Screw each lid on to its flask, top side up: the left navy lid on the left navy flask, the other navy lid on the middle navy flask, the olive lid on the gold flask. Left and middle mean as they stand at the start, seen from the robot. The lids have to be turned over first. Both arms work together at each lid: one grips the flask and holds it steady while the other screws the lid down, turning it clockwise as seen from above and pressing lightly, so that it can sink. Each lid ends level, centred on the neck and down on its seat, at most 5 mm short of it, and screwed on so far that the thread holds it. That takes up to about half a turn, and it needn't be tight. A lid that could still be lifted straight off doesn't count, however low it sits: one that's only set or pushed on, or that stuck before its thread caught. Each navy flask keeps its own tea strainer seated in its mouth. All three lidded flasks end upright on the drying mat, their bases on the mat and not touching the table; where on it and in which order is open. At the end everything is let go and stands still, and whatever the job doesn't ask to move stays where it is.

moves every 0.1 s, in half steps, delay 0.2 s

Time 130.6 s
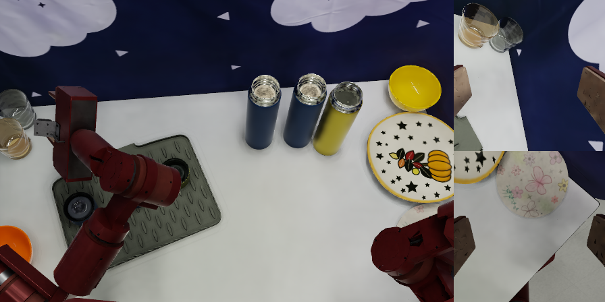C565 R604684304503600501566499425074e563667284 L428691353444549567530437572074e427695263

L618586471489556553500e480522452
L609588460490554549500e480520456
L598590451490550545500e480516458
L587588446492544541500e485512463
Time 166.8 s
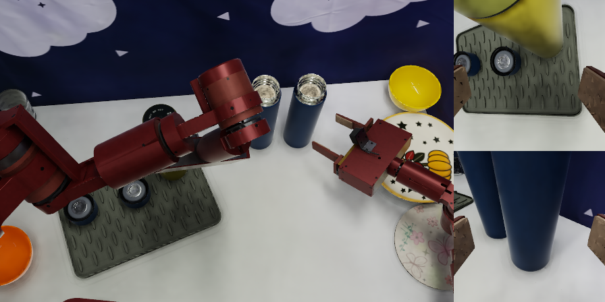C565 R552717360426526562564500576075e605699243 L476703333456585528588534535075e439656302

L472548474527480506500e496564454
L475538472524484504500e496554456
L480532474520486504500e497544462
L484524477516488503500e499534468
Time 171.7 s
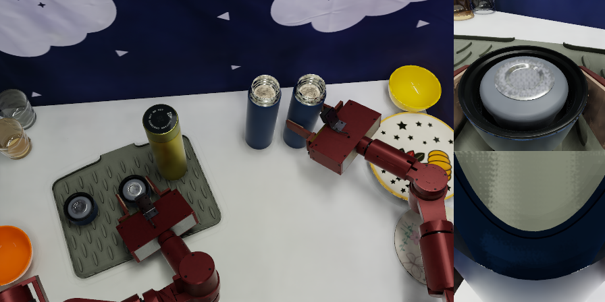C565 R539717371426525562565500576064e596697254 L451736334445531578582499557064e426699250

R500500500500500500460 L500500500500500500460
R500490500
R500480500
R499478492
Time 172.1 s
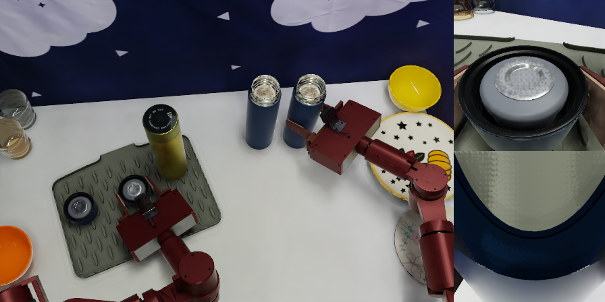C565 R538717371426526562565500576064e596697254 L451736334445531578582500557064e426699250

R499480486
R499482484 L500490500e503500490
R498482482 L500480500e501502490
R498482482 L498476500
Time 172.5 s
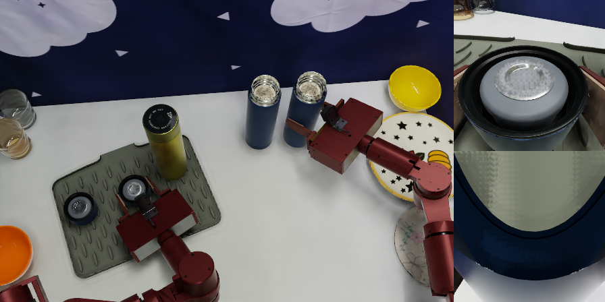C565 R538712369426526562564500577064e598697252 L450736335445531578582500558064e426699250

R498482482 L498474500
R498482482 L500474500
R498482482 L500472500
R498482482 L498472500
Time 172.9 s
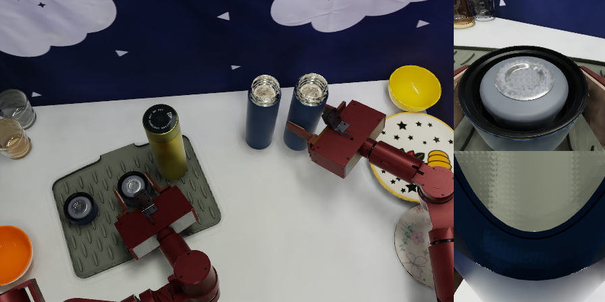C565 R538708365426526562564500577064e600698249 L451730335446531578582500557064e426700249

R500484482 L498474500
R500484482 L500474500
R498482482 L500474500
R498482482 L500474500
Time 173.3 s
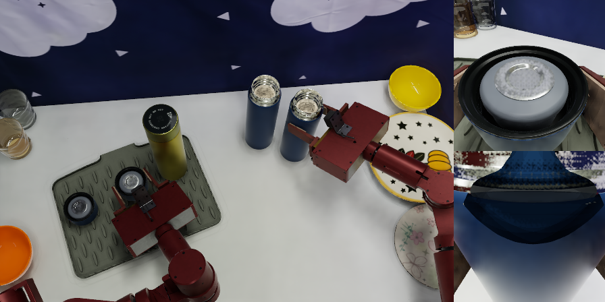C565 R537703361426525562564500576064e602699246 L451724334446531578582500557064e425700249

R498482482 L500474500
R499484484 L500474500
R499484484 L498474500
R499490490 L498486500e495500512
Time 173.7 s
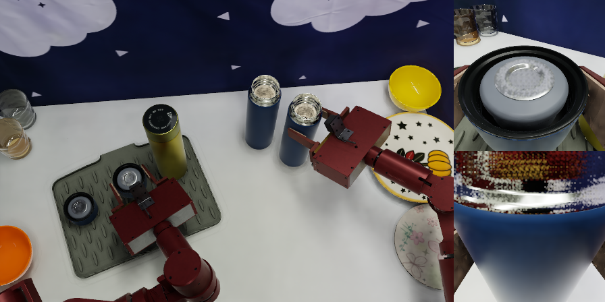C565 R537701357426526562564500577064e603699244 L451719334446532578582500557064e425700250

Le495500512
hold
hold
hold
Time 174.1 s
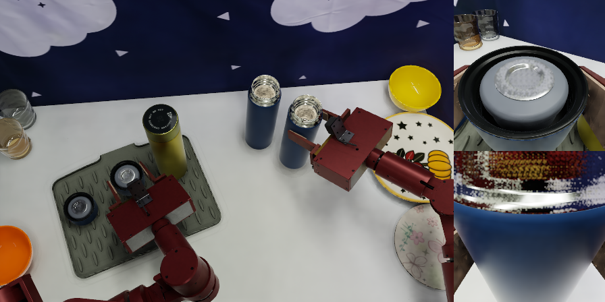C565 R537699355426526562564500577064e604700243 L451717334446532578582500557064e425700251

R500508502
R500518502
R500520500
R500516498
R500512500
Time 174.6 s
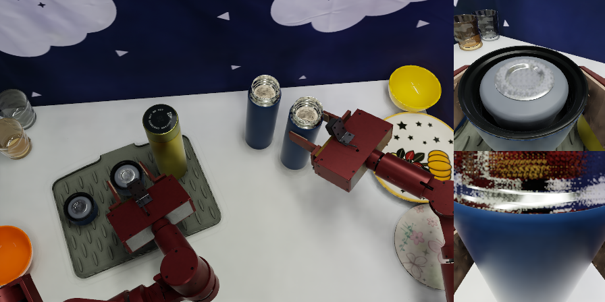C565 R537702356426527562564500576064e604700242 L451717334445532578582500557064e425700251

R500510500
R498506500500498500514
R498502500500500500511
R500502498500500500506
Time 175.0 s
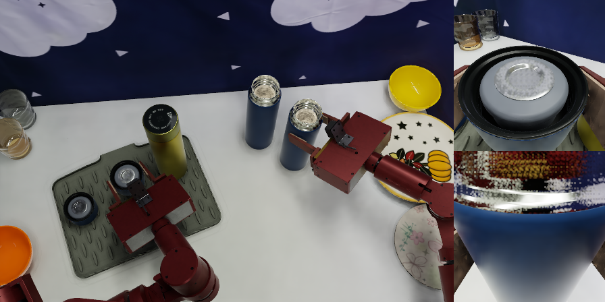C565 R537703356426526562564500577066e603700242 L451717334445532578582500558064e425700251

hold
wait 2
R498510500
R498520500
R500514500
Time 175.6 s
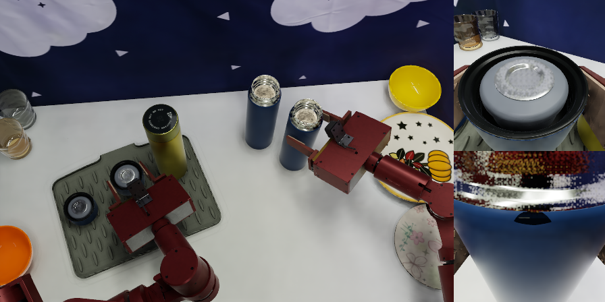C565 R537704356426526562564499577076e603700241 L451717334445532578582500558064e425700251

R500512500
R498516502
R498518500
R500516500
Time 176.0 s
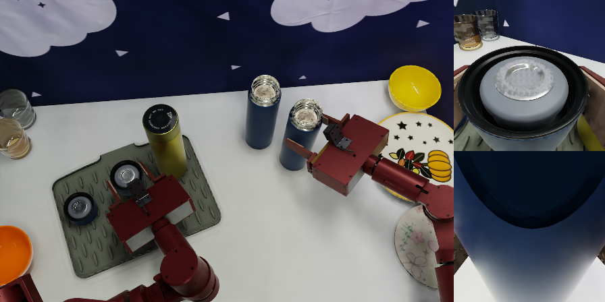C565 R537707356426526562564499577076e602700241 L451717334445532578582500558064e425700251

R500514500
R498512500
R498512500
R500506500
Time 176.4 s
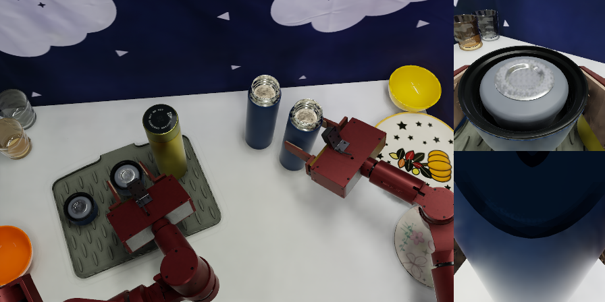C565 R537711356426526562564499577076e601701241 L451717334445532578582500558064e425700251

R500506500
R500510500
R500510500
R498508500
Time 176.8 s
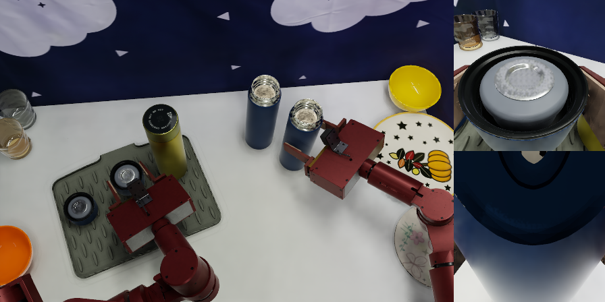C565 R537712356426526562564499577076e600701241 L451717334445532578582500558064e425700251

R498506500
R500506500
R500506500
hold
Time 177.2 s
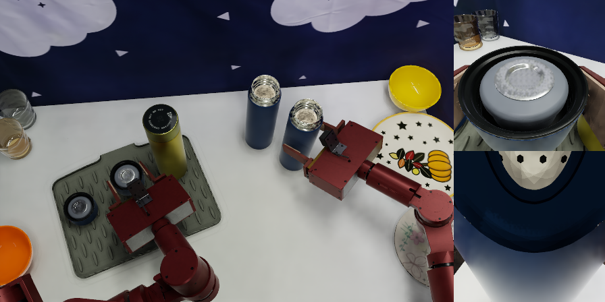C565 R537714356426526562564499577076e600701240 L451717334445532578582500558064e425700251

R500504500
R500504500
R500504500
R500506500
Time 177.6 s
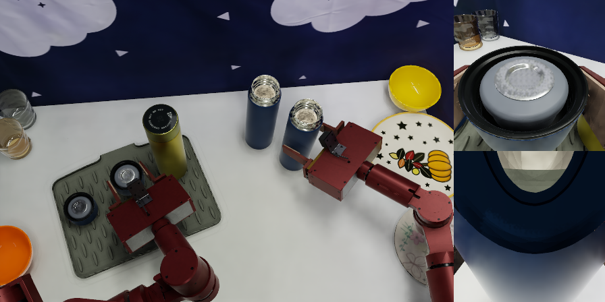C565 R537715356426526562564499577076e599701240 L451717334445532578582500558064e425700251

R500506500
R500504500
R500504500
R500504500
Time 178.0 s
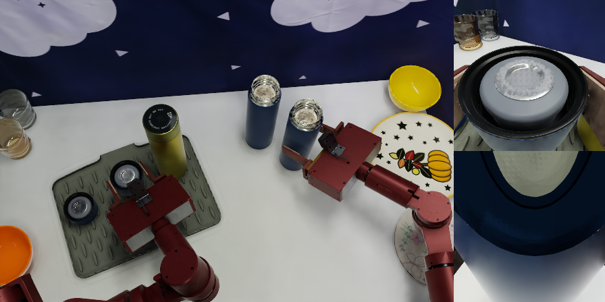C565 R537716356426526562564499577076e599701240 L451717334445532578582500558064e425700251

R500504500
R500506500
R500504500
hold
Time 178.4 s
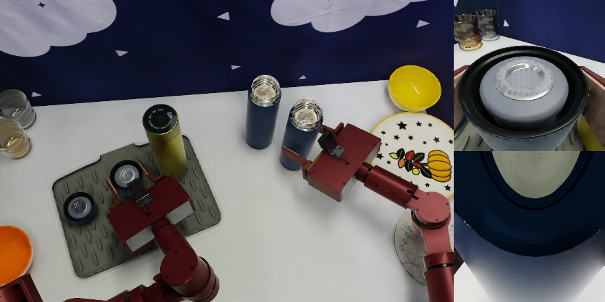C565 R536717356426526562564499577076e599701240 L451717334445532578582500558064e425700251

hold
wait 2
R500500500500500500460
R500500500500500500460
R500500500500500500460
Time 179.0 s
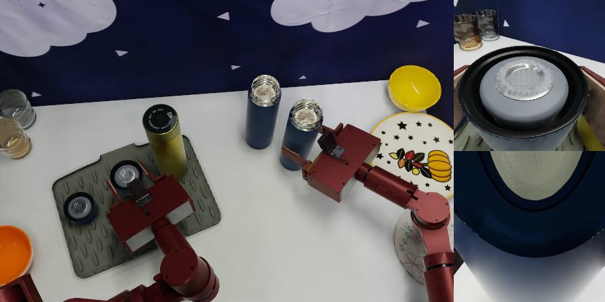C565 R537717356426526562564499577063e599701240 L451717334445532578582500558064e425700251

R500500500500500500460
R500500500500500500460
R500490500
R500480500
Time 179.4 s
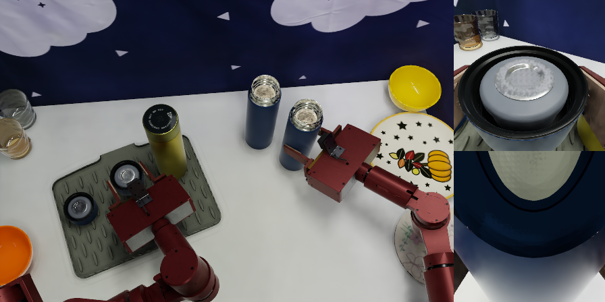C565 R537717356426526562564499577064e599701240 L451716334445532578582500558064e425700251

R499480494
R499480488
R499480486
R499482484
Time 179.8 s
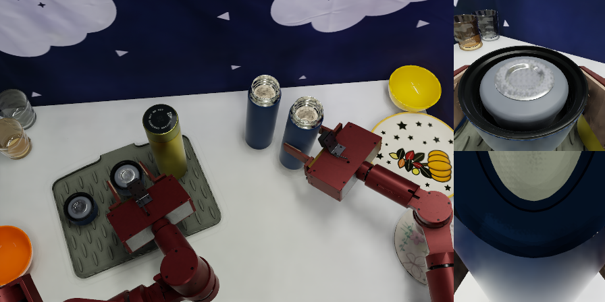C565 R536714356426526562564500577064e600701240 L451716334445532578582500558064e425700251

R498484482
R498484482
R498482482
R501482484
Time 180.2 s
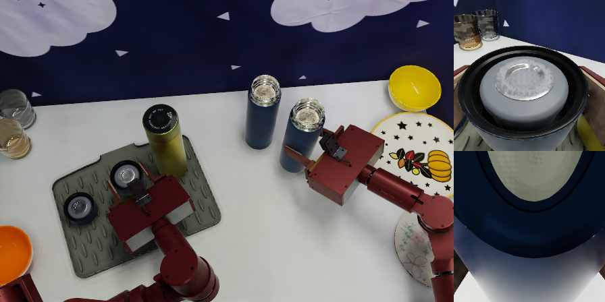C565 R536710352426526562564500577064e601702237 L451716334445532578582500558064e425700251

R501484484
R499484484
R499492492
hold
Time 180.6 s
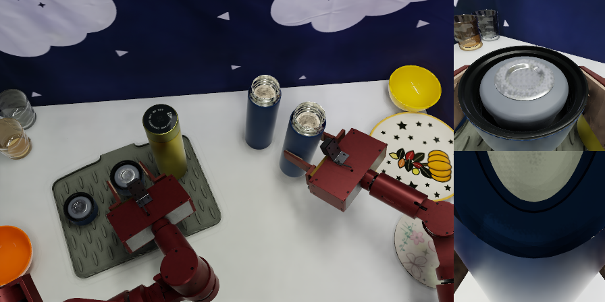C565 R535706348426526562564500577064e603702235 L451716334445532578582500558064e425700251

hold
hold
L500502500498498496490e502500502
L498510496493492487490e506498503
L495518492487486471490e511494505
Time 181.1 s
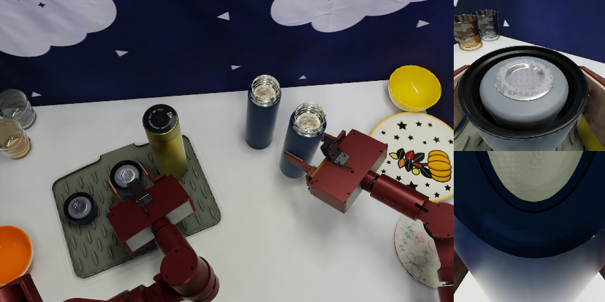C565 R535706347426526562564500577064e603702234 L451717334445532577582500558064e425699251

L499522486480480458490e513492507
L506524481473474446490e519488512
L520520476470472436490e521486514
L536508473470472430490e522484516
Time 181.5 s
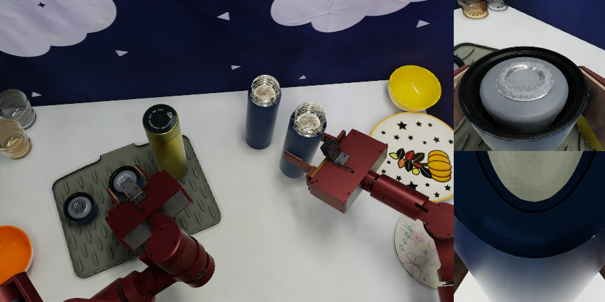C565 R535706347426526562564500577064e603702234 L450721332447554565572488568064e427698253

L548492472469472426490e524482518
L556470473471474424490e522482518
L558450477475478424490e520482518
L557432483479482426490e520482518
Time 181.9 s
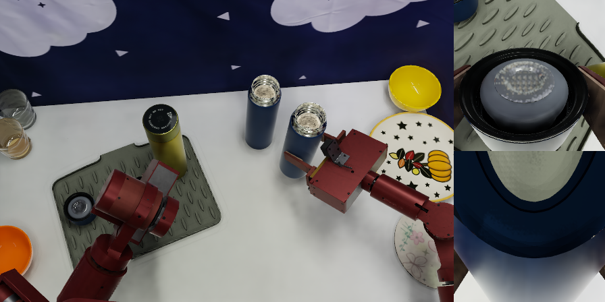C565 R535706347426526562564500577064e603702234 L458721326475588540544474586064e432695256

L549418488482484429490e518480518
L537412491486488435490e516482519
L523412492491490443490e511484515
L513420493496492452490e509486513
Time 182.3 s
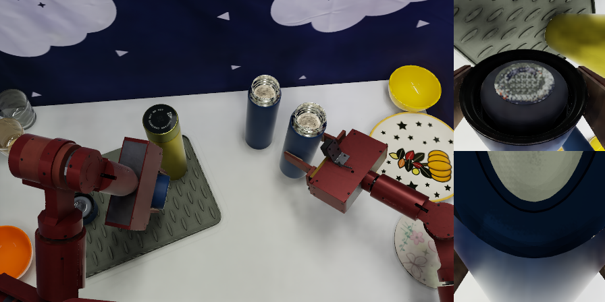C565 R535706347426526562564500577064e603702234 L469706322522594525516471594064e436691260

L508432495499494462490e507490511
L502448498499496472490e505490510
L500470498499498484490e505494506
L500490498499500494490e502498502
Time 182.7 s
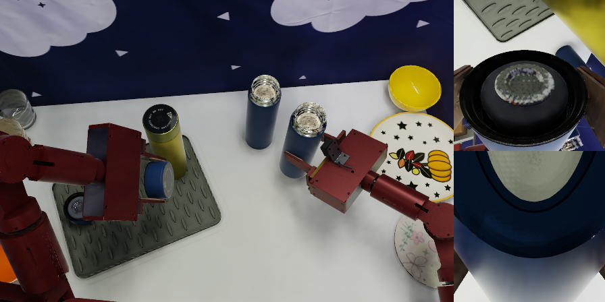C565 R535706347426526562564500577064e603702234 L472690321551583524501472596064e438688263

hold
hold
hold
hold
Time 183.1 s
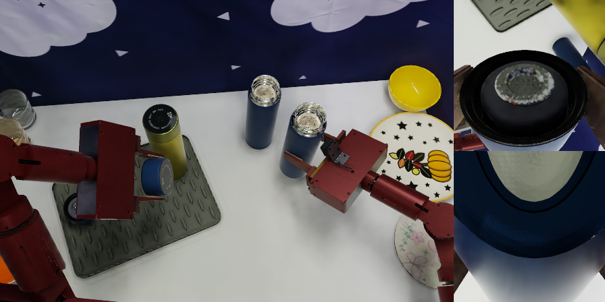C565 R535706347426526562564500577064e603702234 L472687321555580524499472596064e438688264

L504498500e500500500
L512498501502504496490e498502496
L522500500503510490490e493508493
L532498497505512486490e489512487
L540496494506514479490e486514483
L547492492506516473490e484516479
L551486487503516472490e484516477
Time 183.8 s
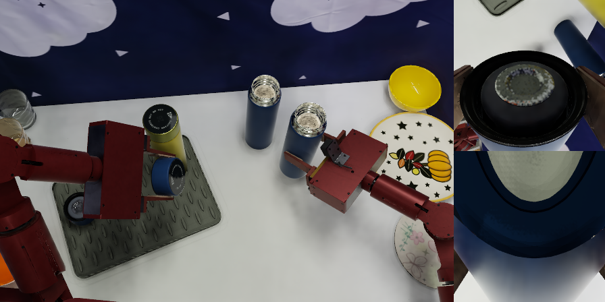C565 R535706347426526562564500577064e603702234 L479686320566572522504468595064e436689261

L553480483503514466490e482518474
L551472481500512460490e479520468
L546464480498512456490e477518468
L538458480496510454490e477518468
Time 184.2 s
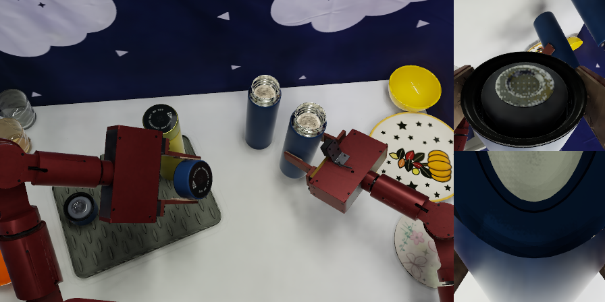C565 R535706347426526562564500577064e603702234 L489682318582555516506464593064e433693257

L526452482492506453490e477518466
L513448487489502451490e477516464
L500448496486498451490e477514464
L488450503482496453490e477514466
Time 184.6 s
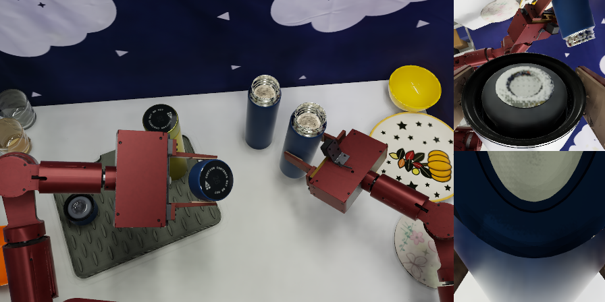C565 R535706347426526562564500577064e603702234 L496672314597523509499467594064e428697250

L479452510482494455490e479512468
L471460515482492459490e481510470
L466468519483492463490e484508473
L466476521483492469490e484506477
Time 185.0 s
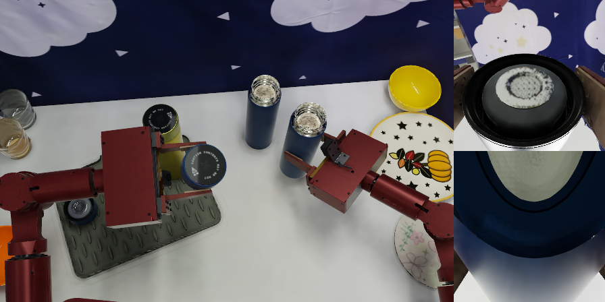C565 R535706347426526562564500577064e603702234 L493661315599490512486482597064e423699243

L468484519484492477490e486504481
L475492514488494483490e491502487
L485496509495498490490e495502492
L494498503e498500498
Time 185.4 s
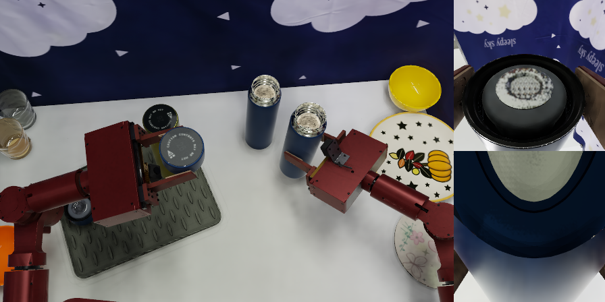C565 R535706347426526562564500577064e603702234 L486656319594471520479497598064e420701238

hold
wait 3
R446472479500488502490e489500513
R338416420500458504490e462498544
R281388367500440500490e444494565
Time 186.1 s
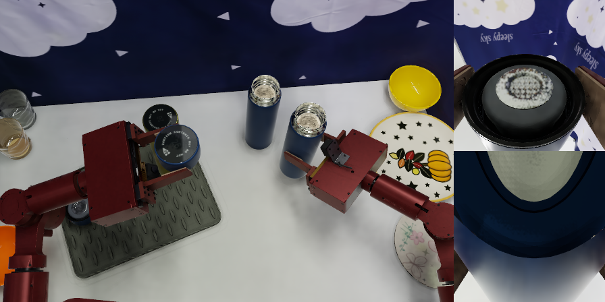C565 R533705347425526561563500578064e602702235 L485656320593469520478499598064e420701237

R337410384504454496490e453492555
R439464449504482496490e480496522
R489494491
hold
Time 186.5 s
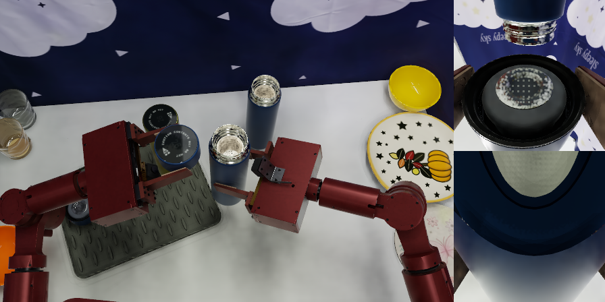C565 R499687325409526533534500594064e594701244 L485656320593469520478499598064e420701237

hold
hold
L506494501
L512490503
L516488505
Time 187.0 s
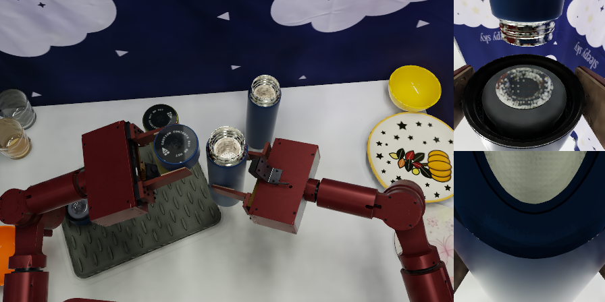C565 R499687325410527533534499594064e594701244 L485656320593469521478500598064e420701238

L519488506e489504509
L523492506e485506509
L523498506
L523500506
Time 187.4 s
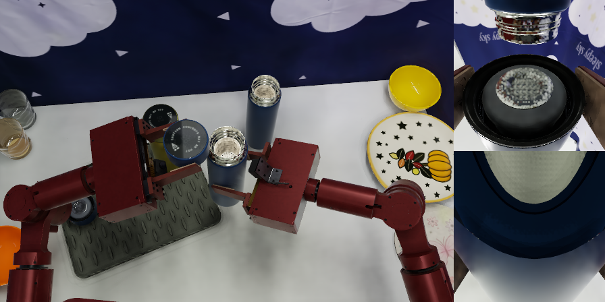C565 R499687325410527533534499594064e594701244 L489654321593469521478499598064e420701239

L525500506
L527498506e493502509
L525498508e487504511
L525500506
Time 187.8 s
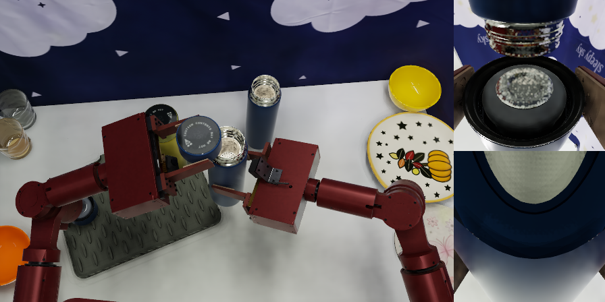C565 R499687325410527533534499594064e594701245 L494654322593469520478500598064e421700241

L525500506
L525500506
L525500506e493502511
L514500505e481506510
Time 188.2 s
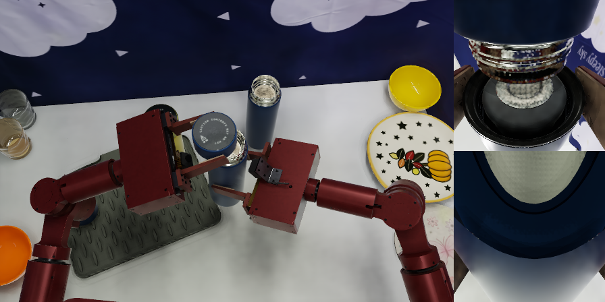C565 R499687325410527533534499594064e594701245 L499654324593469521478500598064e420701243

L506506503
L506510501
L504514500
L500518500
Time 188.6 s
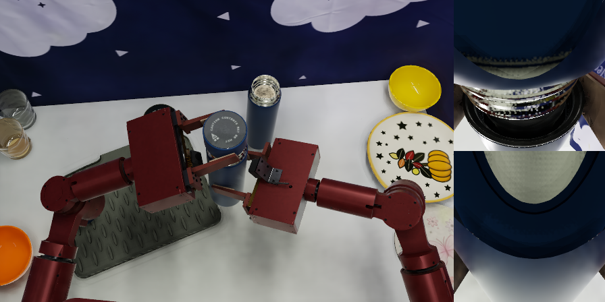C565 R499687325410527533534499594064e594701245 L503655325593469521478499598064e419701244

L500510500e480506502
L500508500e478506504
L498514502
L500510502
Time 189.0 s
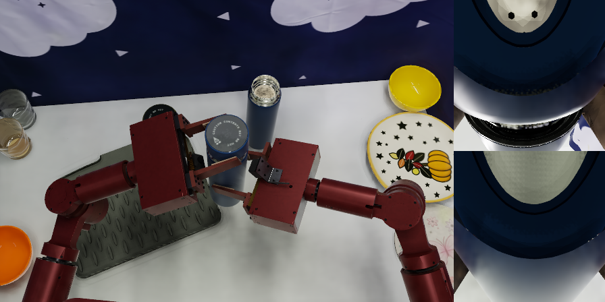C565 R499687325410527533534500594064e594701244 L503657324593469520478499598064e418701244

L500506500
L500508500
L500506500
L500502500500500500514e486504501
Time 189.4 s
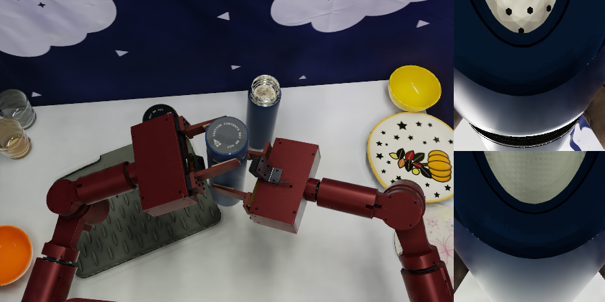C565 R499687325410527533535500594064e594701245 L503659325593469520479499598064e417702244

L500502500500500500511e486504501
L498500500500498500506
L500500500
hold
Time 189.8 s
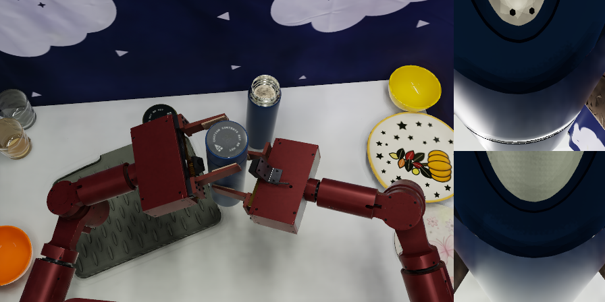C565 R499687325410527533534499594064e594701244 L503660325593469521478499598076e415702244

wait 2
L500500500497500512500
L500502500494500525500
L500504502495500533500
L500504502493500537500
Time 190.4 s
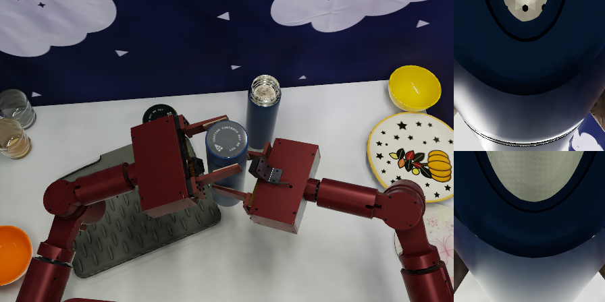C565 R499687325410527533534499594064e594701244 L503660325595478522478501598075e412702248

L500504502493498539500
L498504502495500539500
L498502502495500537500
L498500502495500537500
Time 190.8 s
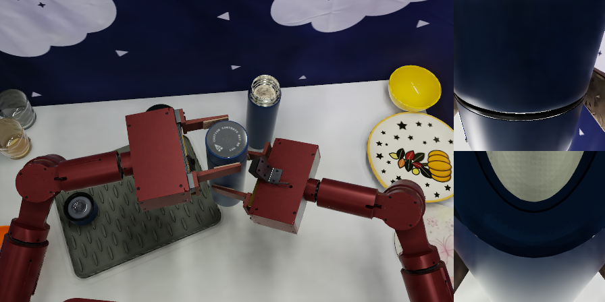C565 R499687325410527533534499594064e594701244 L503661325597507522478502598075e406700261

L498500502495500539500
L498500502493500537500
L500500502495500537500
L500500500495500537500
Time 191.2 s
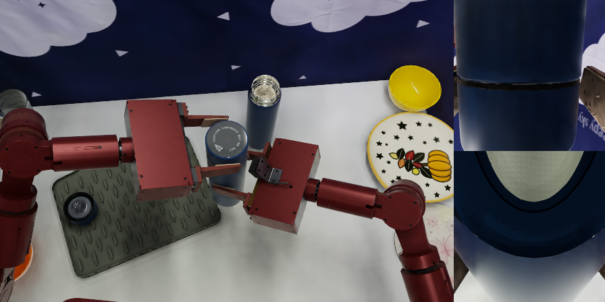C565 R499687325410527533534499594064e594701244 L503662325592532521478501597075e406694276

L498498500493500537500
L498498500493500537500
L498496500493502537500
L498498500493502537500
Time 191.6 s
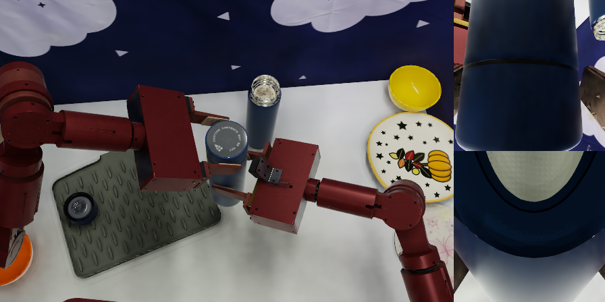C565 R499687325410527533534499594064e594701244 L502662324577561518477501597075e414679294

L498498500493498535500
L498496500493496535500
L498494498489488531500
L500490498486480525500
